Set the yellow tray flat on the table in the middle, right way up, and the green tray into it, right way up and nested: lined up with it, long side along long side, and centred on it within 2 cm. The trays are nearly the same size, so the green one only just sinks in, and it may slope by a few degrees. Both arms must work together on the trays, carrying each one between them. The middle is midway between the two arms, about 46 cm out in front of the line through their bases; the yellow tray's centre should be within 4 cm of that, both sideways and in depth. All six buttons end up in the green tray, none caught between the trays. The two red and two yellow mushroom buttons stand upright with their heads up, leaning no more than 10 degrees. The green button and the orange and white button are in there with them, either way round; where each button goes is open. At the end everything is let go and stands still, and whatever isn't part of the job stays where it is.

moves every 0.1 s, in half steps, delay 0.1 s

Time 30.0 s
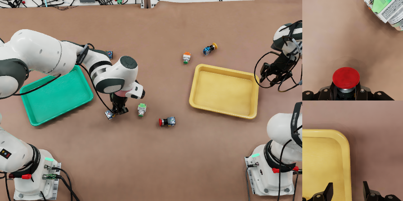C564 R632770400472594480594523476052e627625330 L449785373473595485553501415030e390638346

R496494504 L504502507497504497490
R499496504 L504500507
L503500506
L504500504
L507500501
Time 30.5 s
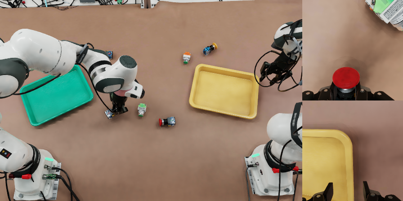C564 R631769400471594480594524476052e627625329 L449785374474595485552501415030e390638346

R499502504 L507502498
R500502503 L506502497
L503502497
hold
hold
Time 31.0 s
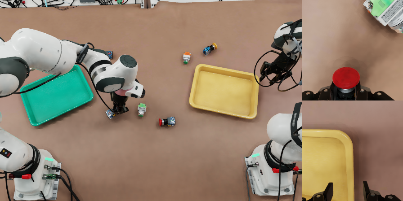C564 R631769400471594480594524476052e627625329 L450786373474595484552499414030e390638347

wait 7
L496508499
L491518497
L491518497
L493518499
L494516500501500501532
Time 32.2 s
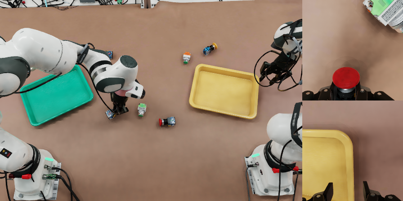C564 R631770401471593480594524476052e627625330 L449787373474595483552499414030e390639348

L497512503501500501532
L500510503501500501532
L500508503503498500522
L507486507503498500509
L513466510
